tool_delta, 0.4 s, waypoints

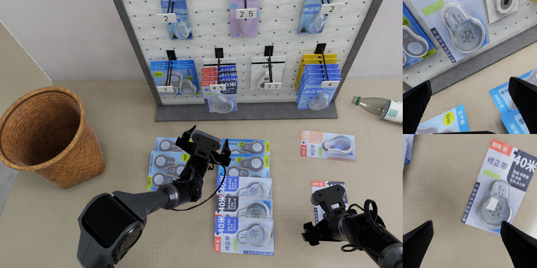R 239 855 175, -5 97 22, 96 -1 27, 89. L -63 804 438, 24 38 89, 90 26 -35, 99. Camera 927, -9 87 48, 99 11 0

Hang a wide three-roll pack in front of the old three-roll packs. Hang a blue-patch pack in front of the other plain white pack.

R510423477503512433501 L458459449467471558501
